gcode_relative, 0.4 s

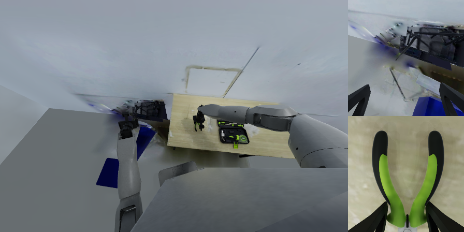R 493 -289 18, -10 1 -100, 16 99 -1, 50. L 592 301 187, 77 11 -63, 1 -99 -16, 89. Base. Head -15 62. Camera 172 41 911, 45 -12 -88, -26 -97 0

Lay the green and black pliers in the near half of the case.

T1 G91 G1 X-5.2 Y-12.3 Z65.0 A1.0 B-0.8 C-6.4 S8.1
T2 G91 G1 X0.0 Y0.0 Z0.0 A0.0 B0.0 C0.0 S88.9
